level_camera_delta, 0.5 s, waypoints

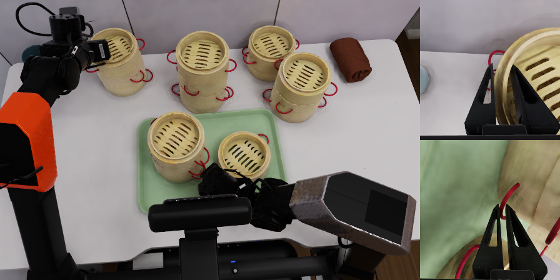R -21 797 258, -52 66 55, -45 -75 47, 6. L -323 695 579, -10 60 80, 99 0 12, 16. Camera 832, -1 91 41, 100 2 0

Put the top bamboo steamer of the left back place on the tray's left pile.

R500500500500500500494 L498475500501500500484
